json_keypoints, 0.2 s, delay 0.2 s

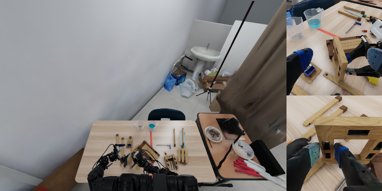R 281 174 81, 63 70 -34, 74 -67 0, 20. L 280 217 186, 56 -80 -21, -82 -57 1, 81. Camera -109 75 1221, 70 2 -71, 3 -100 1
{"right": {"points": [206.1, 90.0, 121.8, 266.3, 187.4, 80.6, 296.1, 160.8, 80.4]}, "left": {"points": [213.4, 313.3, 210.9, 238.8, 188.1, 185.8, 321.5, 245.5, 185.2]}}

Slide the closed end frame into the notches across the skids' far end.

{"right": {"points": [207.3, 87.0, 121.1, 274.6, 177.6, 79.0, 289.5, 164.3, 79.0]}, "left": {"points": [213.5, 313.3, 210.9, 238.8, 188.2, 185.8, 321.4, 245.3, 185.1]}}
